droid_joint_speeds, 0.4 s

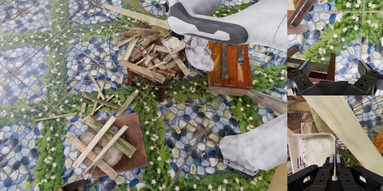R joints -19 4 0 -109 -10 110 -33, 529 -496 339, -8 -15 -99, -44 -88 17, 3. L joints -1 -41 -1 -154 1 111 44, 322 274 317, -2 2 -100, -100 2 2, 85. Camera 321 63 987, 24 -30 -92, -80 -60 -2

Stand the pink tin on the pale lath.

[0.04, -0.03, 0.02, 0.20, 0.00, -0.21, -0.09, 1.00, 0.00, 0.00, 0.00, 0.00, 0.00, 0.00, 0.00, 0.00]
